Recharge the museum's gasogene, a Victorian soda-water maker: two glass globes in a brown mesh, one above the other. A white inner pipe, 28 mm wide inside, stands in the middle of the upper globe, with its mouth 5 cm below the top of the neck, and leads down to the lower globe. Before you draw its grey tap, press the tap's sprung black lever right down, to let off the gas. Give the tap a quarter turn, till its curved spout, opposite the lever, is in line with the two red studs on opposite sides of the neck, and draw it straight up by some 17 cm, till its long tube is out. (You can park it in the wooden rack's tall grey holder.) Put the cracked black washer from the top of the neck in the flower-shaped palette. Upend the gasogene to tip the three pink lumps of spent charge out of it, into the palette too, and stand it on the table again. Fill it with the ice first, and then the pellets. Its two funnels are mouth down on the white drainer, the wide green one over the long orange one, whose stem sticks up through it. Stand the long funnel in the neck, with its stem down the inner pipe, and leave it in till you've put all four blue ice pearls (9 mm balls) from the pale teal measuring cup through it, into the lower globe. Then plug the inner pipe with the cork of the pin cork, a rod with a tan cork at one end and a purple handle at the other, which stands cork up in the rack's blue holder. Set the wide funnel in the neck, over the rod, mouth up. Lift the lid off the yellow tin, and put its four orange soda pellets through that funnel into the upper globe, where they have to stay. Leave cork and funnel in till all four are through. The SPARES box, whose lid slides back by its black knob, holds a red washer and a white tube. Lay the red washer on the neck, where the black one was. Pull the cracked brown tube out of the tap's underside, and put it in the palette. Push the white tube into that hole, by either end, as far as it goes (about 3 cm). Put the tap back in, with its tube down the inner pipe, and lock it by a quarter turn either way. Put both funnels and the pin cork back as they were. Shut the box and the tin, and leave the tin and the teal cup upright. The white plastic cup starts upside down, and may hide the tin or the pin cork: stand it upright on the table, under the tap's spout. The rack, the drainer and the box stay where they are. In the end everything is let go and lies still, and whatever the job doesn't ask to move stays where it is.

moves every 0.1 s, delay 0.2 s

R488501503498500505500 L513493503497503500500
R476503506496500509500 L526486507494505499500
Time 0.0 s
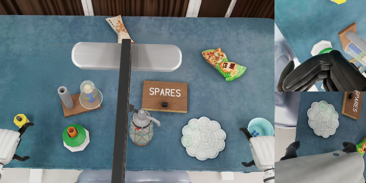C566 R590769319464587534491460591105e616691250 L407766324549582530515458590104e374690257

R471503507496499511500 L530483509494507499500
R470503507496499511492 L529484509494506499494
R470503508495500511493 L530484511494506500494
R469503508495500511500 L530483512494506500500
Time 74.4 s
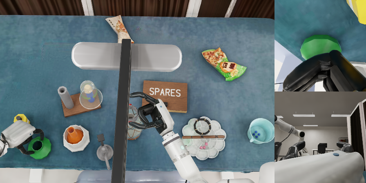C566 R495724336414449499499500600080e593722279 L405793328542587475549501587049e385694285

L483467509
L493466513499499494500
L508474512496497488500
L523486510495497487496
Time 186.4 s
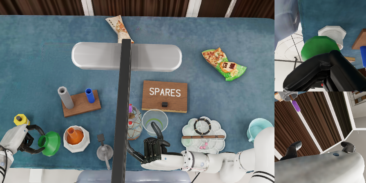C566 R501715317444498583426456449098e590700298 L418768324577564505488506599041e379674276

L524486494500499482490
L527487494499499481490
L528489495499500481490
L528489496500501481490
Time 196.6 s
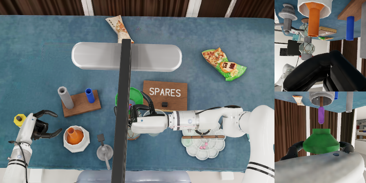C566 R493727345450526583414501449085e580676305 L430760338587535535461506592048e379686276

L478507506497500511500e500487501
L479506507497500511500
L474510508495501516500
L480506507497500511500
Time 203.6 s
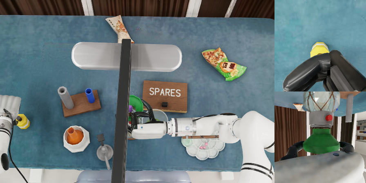C566 R494742345451526583414501449085e578689306 L387781353500600500499500600037e393676295

R500507499
R501507499
R501507499
R501505499
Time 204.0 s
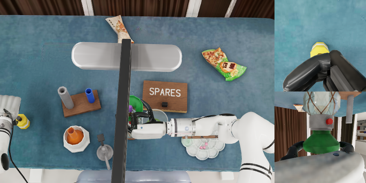C566 R494744345451525583414501449085e578691306 L387781353500600500499500600037e393676295

R500503498
R500502498
R500502499
R500502499
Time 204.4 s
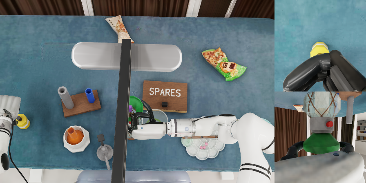C566 R494745345451525583414501449085e578692306 L387781353500600500499500600037e393676295

R500502499
R501502499
R501501499
hold
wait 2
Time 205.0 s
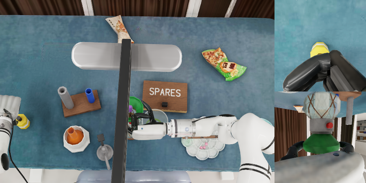C566 R494745345451526583414501449085e578692306 L387781353500600500499500600037e393676295

R500500500499500500525
R500500500499500500525
R500500500500500500513
hold
hold
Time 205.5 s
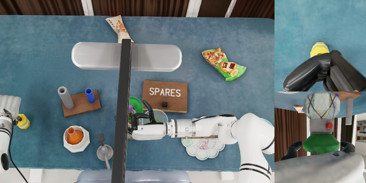C566 R494746345451526583414500449097e578692306 L387781353500600500499500600037e393676295

hold
R505497492
R510494484
R517498477
R520503473
R519515476
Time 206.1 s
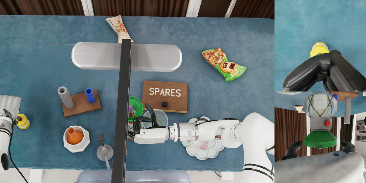C566 R496744340451526583414500449098e580690305 L387781353500600500499500600037e393676295

R516522483
R512522487
R507512493
R506509494
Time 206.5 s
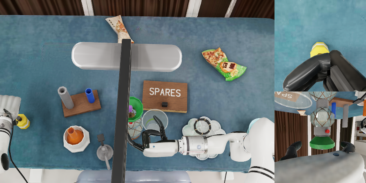C566 R503750331451526583414501449098e585693302 L387781353500600500499500600037e393676295

R506510493
R506511492
R505508494
R504507495
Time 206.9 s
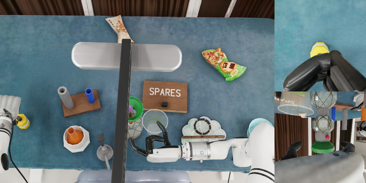C566 R506754329451526583414500449098e587697301 L387781353500600500499500600037e393676295

R503506496
R503506496
R503505496
R503505496
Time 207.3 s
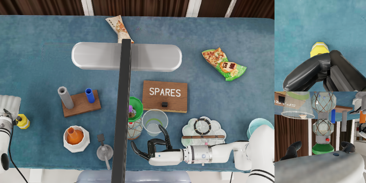C566 R507756327451526583414500449098e587699300 L387781353500600500499500600037e393676295

R503504497
R501503499
hold
hold
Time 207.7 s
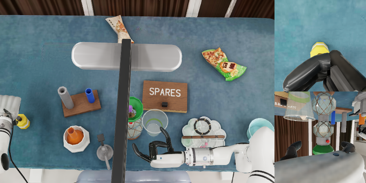C566 R508758325451526583414500449098e588700299 L387781353500600500499500600037e393676295

hold
L499506500
L499510500
L500512498
L501509499
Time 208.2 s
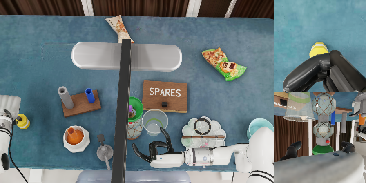C566 R508758325451526583414501449098e588700299 L386782353500600500499500600037e393677295

L500507500
L500506500
L500507499
L500507500
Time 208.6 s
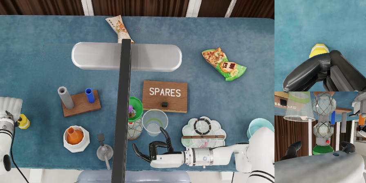C566 R508758325451526583414501449098e588701299 L386785353500600500499500600037e393681295

L499506500
L500503500500501500465
L500501499500501500465
L499500499500500500490
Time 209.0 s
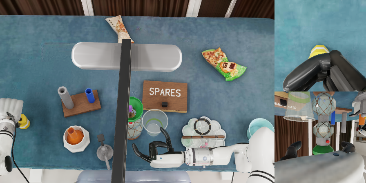C566 R508758325451526583414501449098e588701299 L387788353500600500499500600025e393683295

L498500499500500500490
L498500499500500500490
hold
hold
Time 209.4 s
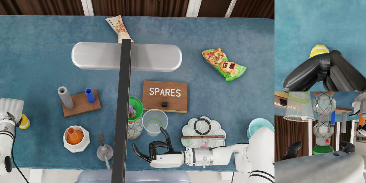C566 R508758325451526583414501449098e588701299 L387788353500600500500500600014e393683295

hold
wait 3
L500495500
L500491500
L501487502
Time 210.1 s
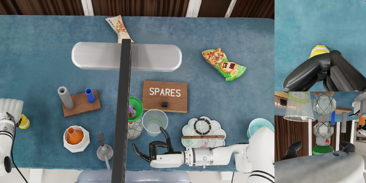C566 R508758325451526583414501449098e588701299 L386788352500600500500500600014e393683295

L501486502
L514486497500503501490
L528488492500507501490
L529491494501507500490
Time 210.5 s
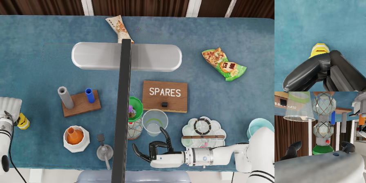C566 R508758325451526583414501449098e588701299 L387783352500600500501500600014e393679295

L525502495501507500490
L526512494500508500490
L529518492500508499490
L518512495500505499490
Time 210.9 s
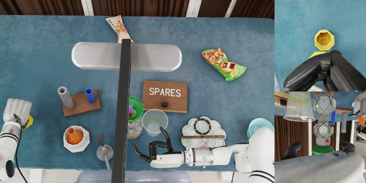C566 R508758325451526583414501449098e588701299 L397782348499600500510500599014e394678296

L512512498500504499490
L510513501501504500490
L511514499500504499490
L509511500500503499490
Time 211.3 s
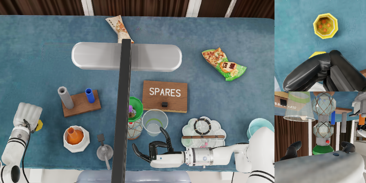C566 R508758325451526583414501449098e588701299 L404788347499600500518500598014e395684297

L507509500500503500490
L507508500
L506507500500502499490
L505506500
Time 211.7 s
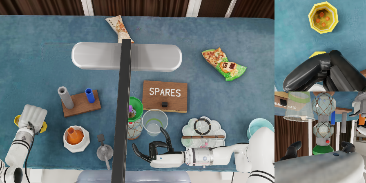C566 R508758325451526583414501449098e588701299 L407792346500600500522500598014e395688297

L505507499500502500490
L506507500
L504504500
L502501500
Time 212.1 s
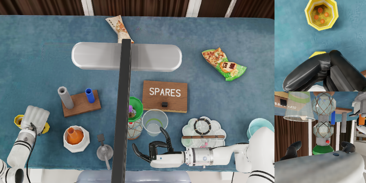C566 R508758325451526583414501449098e588701299 L408795346500600500524500597014e396691297

hold
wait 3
L501503501
L501505501
L501507500
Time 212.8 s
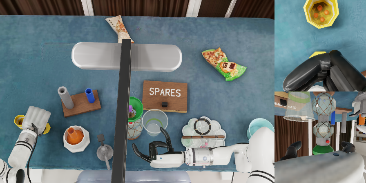C566 R508758325451526583414501449098e588701299 L409795346500600500525500597014e396692297

L501508499501500499490
L502506499
L501503499
hold
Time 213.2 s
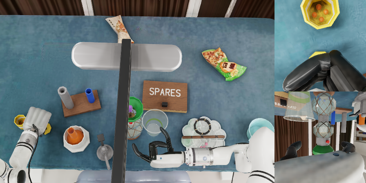C566 R508758325451526583414501449098e588701299 L409798347501600501524499597014e396694296

hold
hold
L501500499499500500525
L501500499499500500525
L501500500500500500514
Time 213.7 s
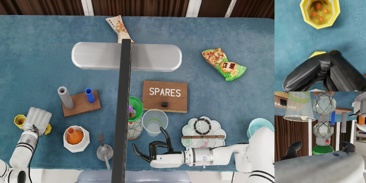C566 R508758325451526583414501449098e588701299 L409798347501600501525499597015e396695296

L499499501501500500505
hold
hold
hold
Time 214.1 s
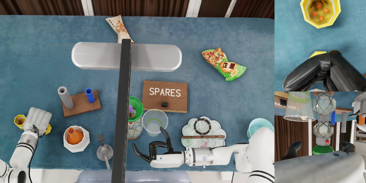C566 R508758325451526583414501449098e588701299 L409798346501600501525499597028e396694296

L500485500
L500469500
L494470503503496493500
L490481503504493486500
L483490499503491484507
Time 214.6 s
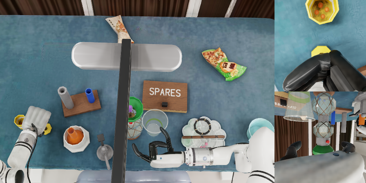C566 R508758325451526583414501449098e588701299 L410791346504600501524498597028e395690296

L479491500504491484507
L473493501503490485510
L471493501503490486508
L469493503503489486510
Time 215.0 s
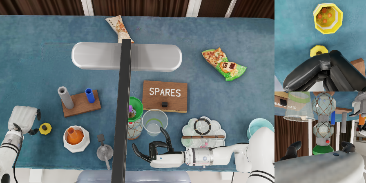C566 R508758325451526583414501449098e588701299 L404787346528596508509489599033e388688290

L468495503502489486509
L469497503502488487511
L471498502502488487509
L476501500502487487510
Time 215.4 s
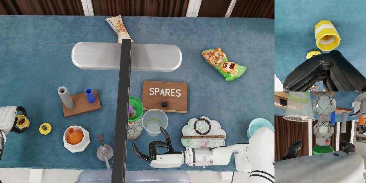C566 R508758325451526583414501449098e588701299 L392784348547586517490486598042e384689283

L478502499501487488508
L483505497501486487510
L485506497502486487509
L492510495502485487507
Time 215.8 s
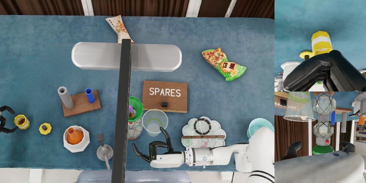C566 R508758325451526583414501449098e588701299 L383783349559575530469488594051e382693279

L494511494502485488505
L500511495502486488500
L501509496502488491500
L503507497502490492500
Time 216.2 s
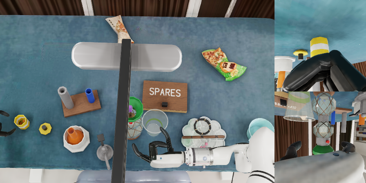C566 R508758325451526583414501449098e588701299 L379787347564563544448493585056e381698276

L501504498501494496500
L502504500501494496500
L503504501502491494500
L506507500502490493500
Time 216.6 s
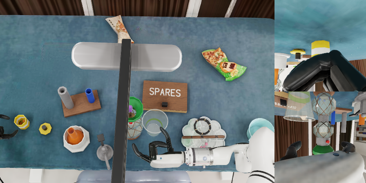C566 R508758325451526583414501449098e588701299 L380789347563556553437497578056e382702274

L504505500502493495500
L502502500501497498500
hold
hold
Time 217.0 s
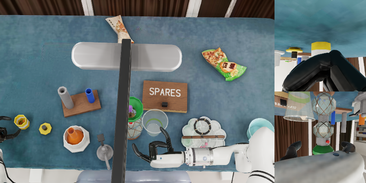C566 R508758325451526583414501449098e588701299 L381791347561550561429500571056e383705274

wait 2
L503503504
L506506507
L509507509
L507506507
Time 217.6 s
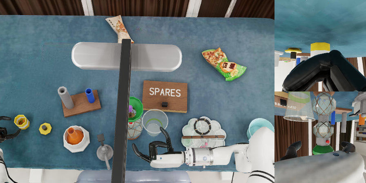C566 R508758325451526583414501449098e588701299 L382792348560550562429499570057e383706274

L506505505
L505504505
L506504505
L505504505
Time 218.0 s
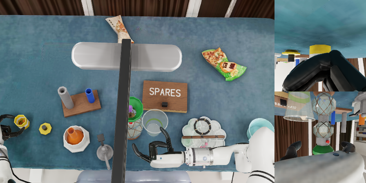C566 R508758325451526583414501449098e588701299 L384794350561550562429499570057e385708276

L505504505
L504503504
L503502502500501499467
L501501501500501499467
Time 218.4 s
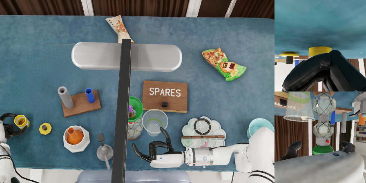C566 R508758325451526583414501449099e588701299 L386795352561550562429499570057e387710276

L501500500500501500488
L500500500499500501490
L500500500499500500490
L500500500500500500490
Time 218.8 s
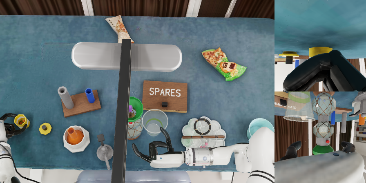C566 R508758325451526583414501449099e588701299 L386795352561550561429500571043e387710277

hold
hold
hold
hold
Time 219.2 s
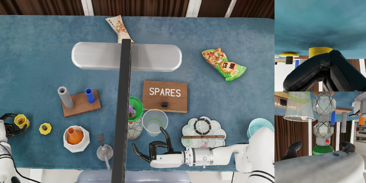C566 R508758325451526583414501449099e588701299 L386795352561550561429500571043e387709277

L500493500
L500485500
L503478502504503504490
L507475504507507509490
L523476503507510512490
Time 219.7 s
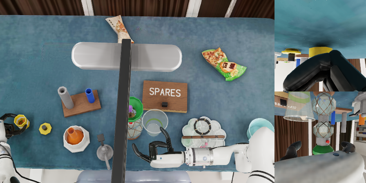C566 R508758325451526583414501449099e588701299 L387792352561550561430499571043e386707277

L533474503508511513490
L538475504508510510490
L535480503506508507490
L533481503505508507490
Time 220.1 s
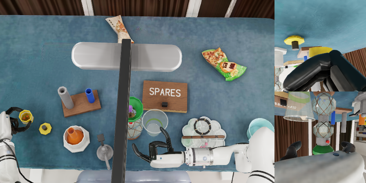C566 R508758325451526583414501449099e588701299 L396782352560555558442480579043e386707278

L522487503503505504490
L522487502503504504490
L527484502504505506490
L534480503505507506490
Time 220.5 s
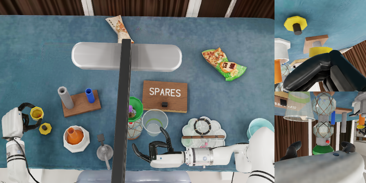C566 R508758325451526583414501449099e588701299 L407776353560557555452471583043e388707280

L523487502503505504490
L530482502504506505490
L542475502505509509490
L553469503507511509490
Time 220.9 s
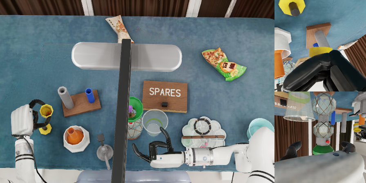C566 R508758325451526583414501449099e588701299 L418770353559560554461463584043e390707284

L551469503507511510490e513498516
L552469502506512510490
L552468503506512510490
L545473504506510509490
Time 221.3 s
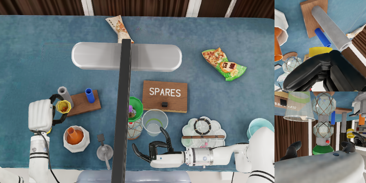C566 R508758325451526583414501449099e588701299 L437759353557565550481451585043e395706290

L537478503505509507490e510495511
L534481502504508507490e507494508
L522487502503506504490
L523487503503506504490
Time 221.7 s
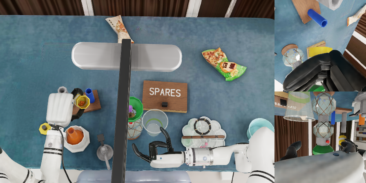C566 R508758325451526583414501449099e588701299 L454749354554569548500443582043e400703296

L528486504504508508490
L534483504504510508490
L533484505504509509490
L532486505504509508490
